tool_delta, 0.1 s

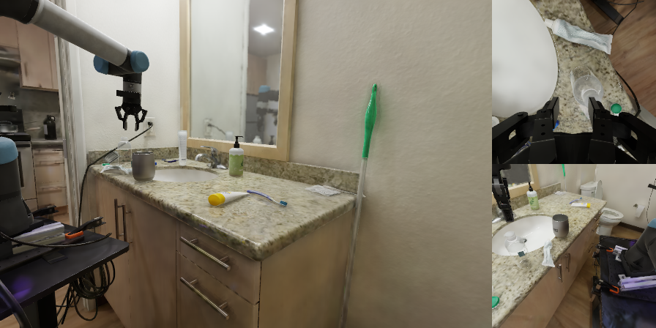R -528 21 1134, -11 99 8, -97 -9 -24, 36. Camera 230, 1 15 99, 100 -3 0

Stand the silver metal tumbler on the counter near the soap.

R583447507506503548499
